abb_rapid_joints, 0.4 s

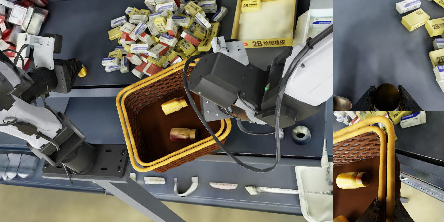R joints 81 83 31 10 21 57, 116 30 73, 47 62 -63, 40 -79 -47, 13. L joints 50 69 13 -1 43 46, 232 400 39, 78 -15 -61, -19 -98 0, 24. Camera -255 -194 699, 44 40 -81, 17 -92 -36
T_ROB_R: MoveAbsJ [81.5,82.9,30.5,9.8,21.0,56.6], vmax, fine, tool0;
T_ROB_R: g_MoveTo 13.3;
T_ROB_L: MoveAbsJ [49.6,68.6,13.1,-1.2,42.8,46.3], vmax, fine, tool0;
T_ROB_L: g_MoveTo 23.8;

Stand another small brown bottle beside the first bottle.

T_ROB_R: g_MoveTo 0.0;
T_ROB_L: MoveAbsJ [49.7,68.4,12.9,-1.7,43.2,46.5], vmax, fine, tool0;
T_ROB_L: g_MoveTo 0.0;
